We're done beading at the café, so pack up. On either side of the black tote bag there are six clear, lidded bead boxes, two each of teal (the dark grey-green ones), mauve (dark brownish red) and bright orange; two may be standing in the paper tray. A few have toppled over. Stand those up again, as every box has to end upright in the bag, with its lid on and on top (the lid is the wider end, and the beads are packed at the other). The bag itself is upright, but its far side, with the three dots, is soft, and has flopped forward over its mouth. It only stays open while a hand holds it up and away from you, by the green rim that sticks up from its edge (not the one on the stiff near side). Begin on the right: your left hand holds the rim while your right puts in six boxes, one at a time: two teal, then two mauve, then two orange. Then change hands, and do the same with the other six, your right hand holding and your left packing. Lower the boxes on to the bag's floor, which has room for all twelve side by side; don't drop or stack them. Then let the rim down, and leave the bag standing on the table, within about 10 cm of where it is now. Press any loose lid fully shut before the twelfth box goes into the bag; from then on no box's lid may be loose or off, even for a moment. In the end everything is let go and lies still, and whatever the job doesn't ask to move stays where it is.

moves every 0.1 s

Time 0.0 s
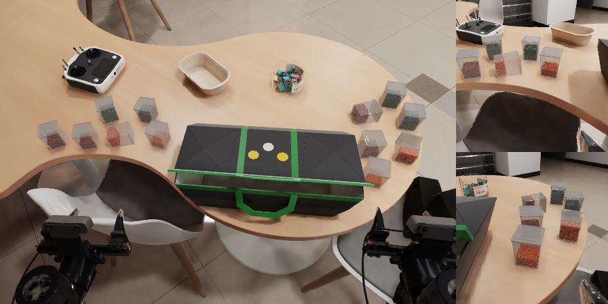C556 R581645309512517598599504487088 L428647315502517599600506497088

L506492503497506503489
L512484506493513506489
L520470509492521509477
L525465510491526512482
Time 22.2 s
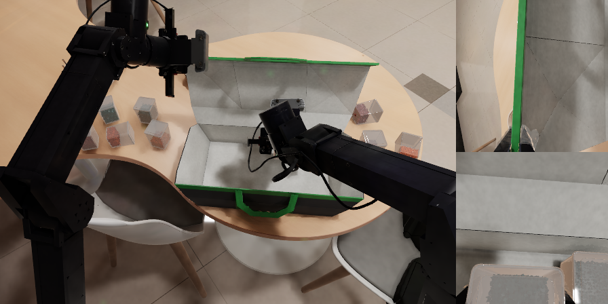C556 R530654365508573568599499489050 L479613391557559557492573432005

R500497501
R500498501
R500498501
hold
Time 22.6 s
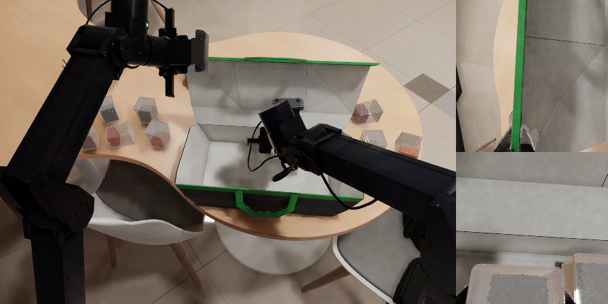C556 R530653365508572569599500489050 L479613391557559557492573432005

hold
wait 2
R502513503498500500490
R503527506497500500490
R502533509497500500490
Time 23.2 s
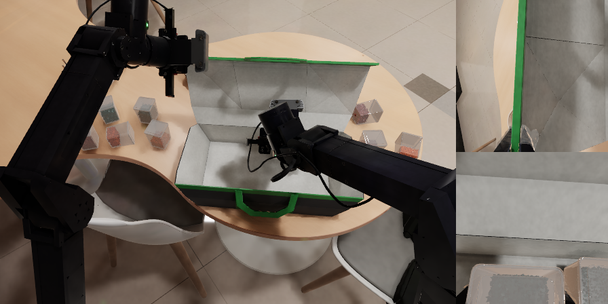C556 R530658367508573568599499488050 L479613391557559557492573432005

R501531510497500500490
R500518507
R498508503
R498502501
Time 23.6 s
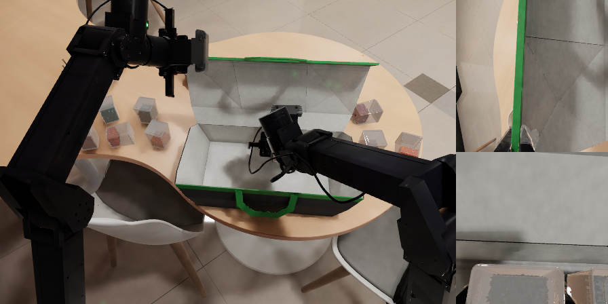C556 R531663369509574567599499487050 L479613391557559557492573432005

R499503501
R499504500499498501514
R499503500499499500508
R500502499
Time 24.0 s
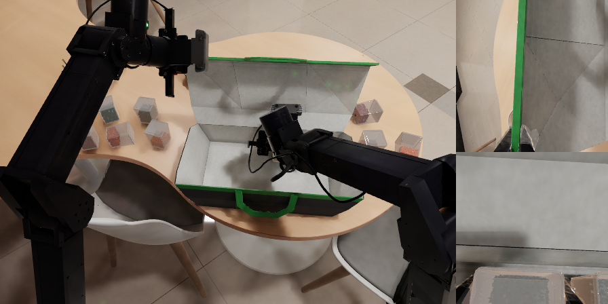C556 R530663369508573568599500488058 L479613391557559557492573432005

R501504498
R501504498
R501504498
R500502498
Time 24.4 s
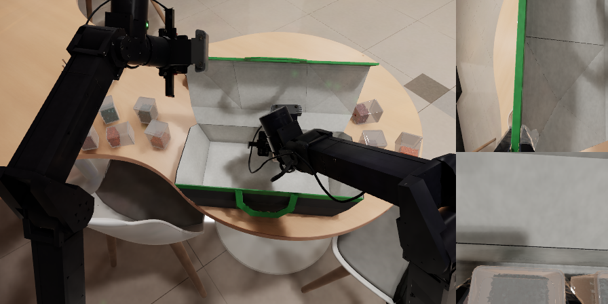C556 R530664369508574567599500488057 L479613391557559557492573432005

R500486497498500500507
R499470495498500500507
R509454485496500501510
R519448475494501502507
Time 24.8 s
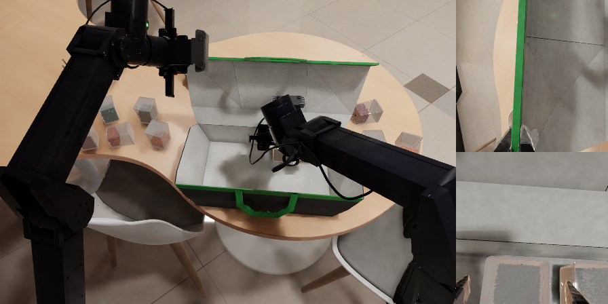C556 R532652366508576564599499489068 L479613391557559557492573432005

R539458470496504501508
R552470470501507500505
R564485476500505500500
R567493483498501500500
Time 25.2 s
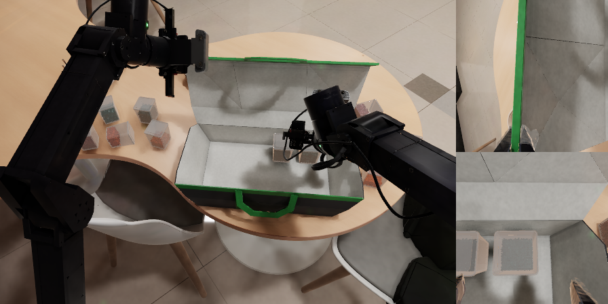C556 R552642356512578562598499482074 L479613391557559557492573432005

R567500488494496501500
R566504490492493501500
R563508495487490502500
R561512501483489502500
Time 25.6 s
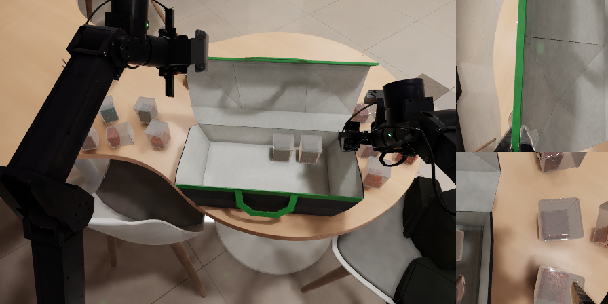C556 R579643354508585552599499487074 L479613391557559557492573432005

R543514515479489502500
R526517523477489502500
R507515523480490502500
R500512518483493502500
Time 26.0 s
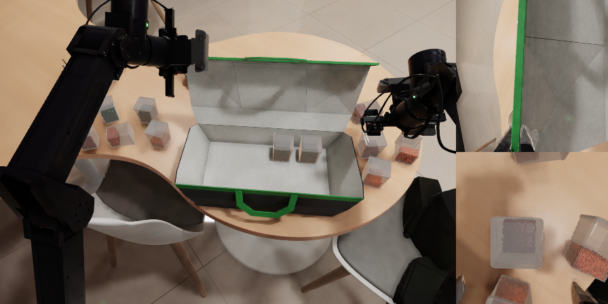C556 R590649364503595530600498497074 L479613391557559557492573432005

R497506508490497501500
R496503500495499501500
R497499497
hold
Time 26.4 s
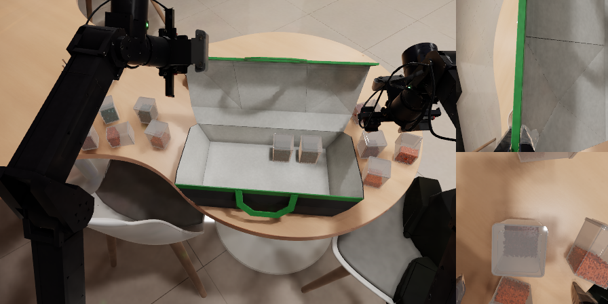C556 R590650366502597524600499499074 L479613391557559557492573432005

hold
hold
hold
hold
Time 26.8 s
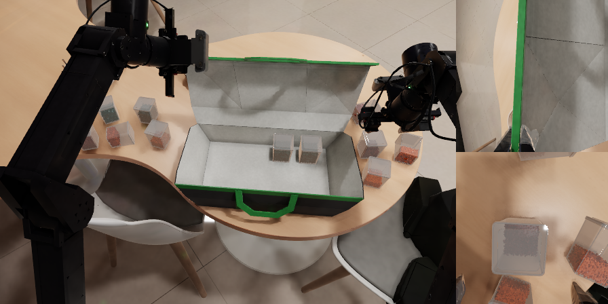C556 R590650365502597524600499499074 L479613391557559557492573432005

hold
R499513503
R499525507
R499535510500500501494
R500537511501500501494
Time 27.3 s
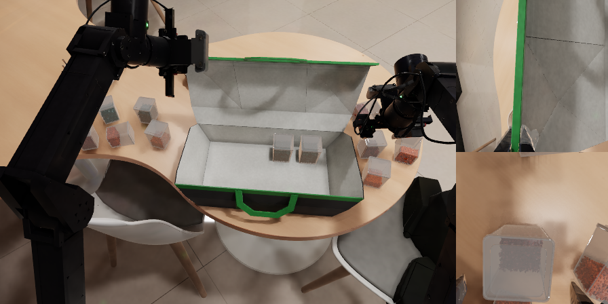C556 R589659367501597523600499499071 L479613391557559557492573432005

R500530510
R500524509
R500513507501501500490
R500507504501501500490
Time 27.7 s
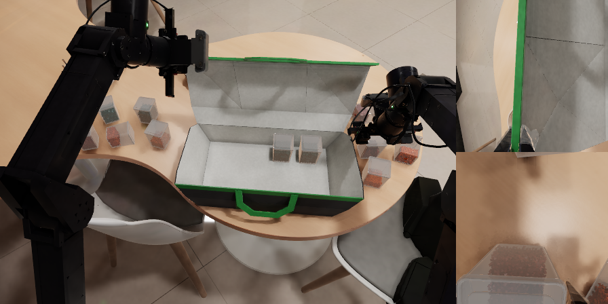C556 R589667369501597523600499499062 L479613391557559557492573432005

R500502502501500500471
R500500502501500500476
R501500500500500500487
R501500500500500500489
R500500500500500500489
R500500500500501500489
R502484500501501500490
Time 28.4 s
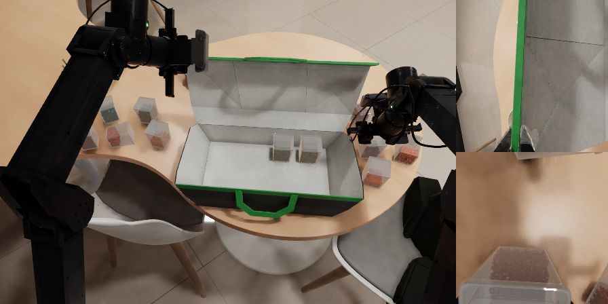C556 R589667369501597523600500499048 L479613391557559557492573432005

R503468500502500500490
R503448491505501500490
R502435480506503500490
R497437466506507500490
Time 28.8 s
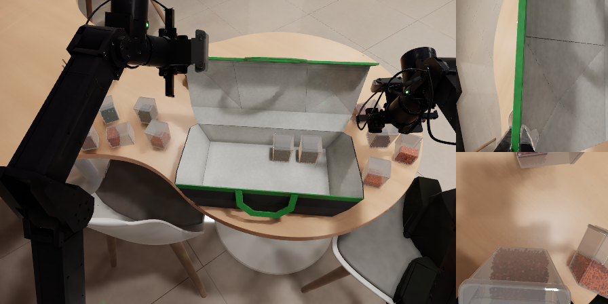C556 R590649365501596529600499497048 L479613391557559557492573432005

R492447456504510500490
R478462457502509500490
R464471464501507500490
R446483475500504501490
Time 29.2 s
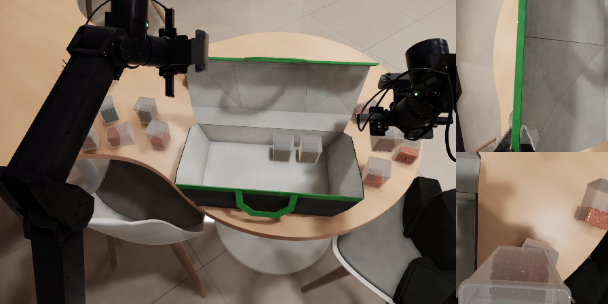C556 R579634351504595531599500489048 L479613391557559557492573432005

R438489482
R433501489499502500490
R435509493499502500490
R439522498498502500490
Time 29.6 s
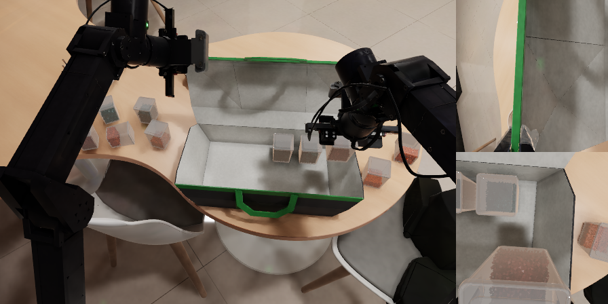C556 R553636346503596529600500490048 L479613391557559557492573432005

R441530502497502500490
R446534506498502500490
R451534507499502500490
R464527507500503500490
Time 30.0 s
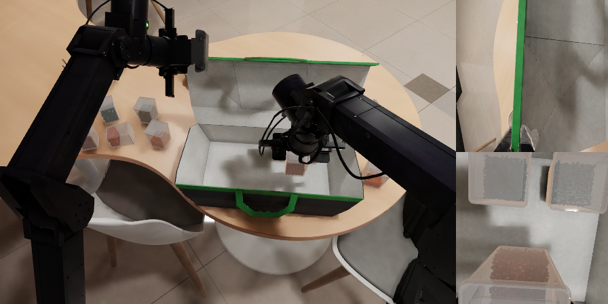C556 R532650346502597523600500491048 L479613391557559557492573432005

R474521507500503500490
R488510506
R497502505
R501497504
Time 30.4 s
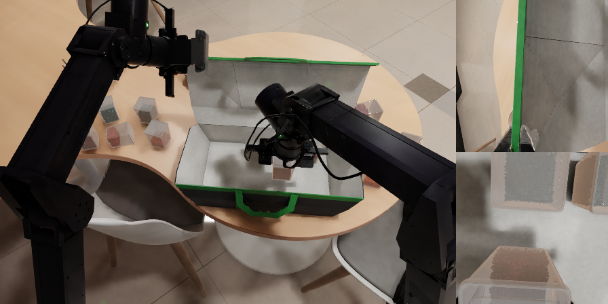C556 R527655347502598522599500489048 L479613391557559557492573432005

R501497503
R501498503
R501498503
R501498502
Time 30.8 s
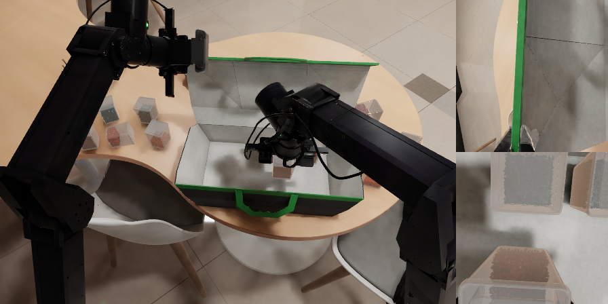C556 R528654348503597523599499489048 L479613391557559557492573432005

hold
hold
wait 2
R501508503
R501517505
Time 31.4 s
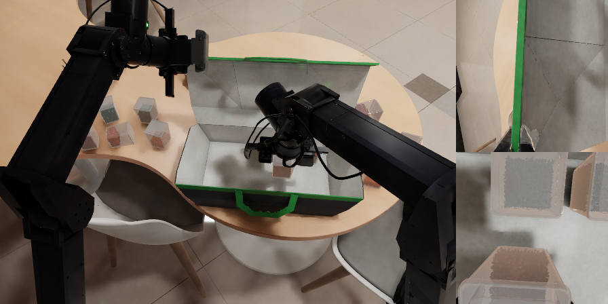C556 R528655349503597524599500488048 L479613391557559557492573432005

R502525509499499500490
R502528511
R501523510
R500517508
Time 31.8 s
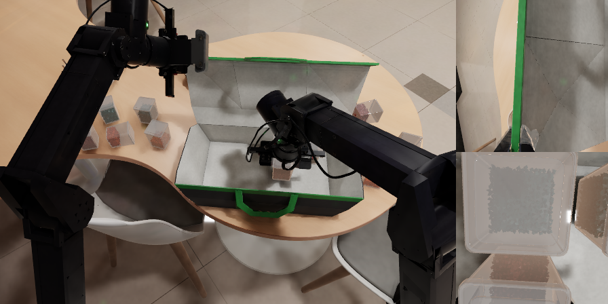C556 R529664352504597523599499488048 L479613391557559557492573432005

R499509504
R499505501
R499503499
R499503499
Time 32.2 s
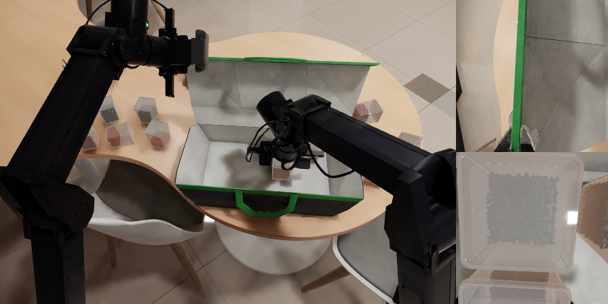C556 R529665353504597524599499488048 L479613391557559557492573432005

R499503499499499501514
R499503498499499501510
R500502499499499500506
R500502499
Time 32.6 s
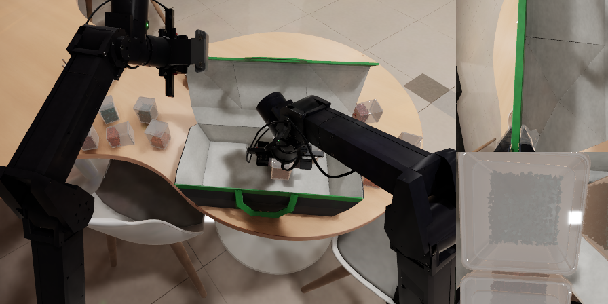C556 R528666353503597523599500489057 L479613391557559557492573432005

hold
hold
R501485497499500500506
R501471494499500500506
